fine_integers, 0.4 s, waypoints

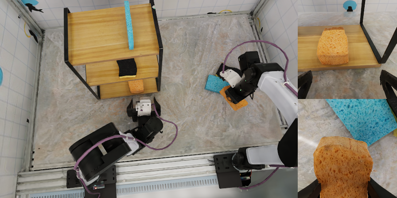R 267 -315 83, 2 0 -100, 49 -87 1, 41. L 297 66 54, 95 -3 -31, -3 -100 0, 95. Camera 28 58 873, 32 -2 -95, -9 -100 -1
26719,-31477,8275,30372,7932,342,4131,29674,6607,5396,25228,-408,18371,9475

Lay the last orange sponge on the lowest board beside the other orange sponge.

33655,-17540,10149,31954,125,53,3046,25851,-4072,9364,25039,-2242,18483,9552
